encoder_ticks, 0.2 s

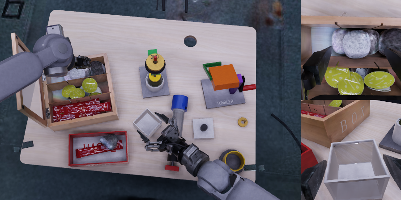R joints -46 44 -33 103 36 -1 4, 422 29 49, 58 72 -39, 78 -62 0, 85. L joints -36 -47 93 -84 -152 24 -49, 576 292 95, 25 7 -97, 28 -96 0, 75. Camera 169 -5 1165, 29 3 -96, 9 -100 0
1520,2550,1676,3216,2454,2032,2099,85,1639,1517,3106,1098,315,2316,1486,75

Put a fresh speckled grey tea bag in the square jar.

1519,2549,1676,3217,2455,2032,2099,86,1639,1517,3106,1098,315,2316,1486,76
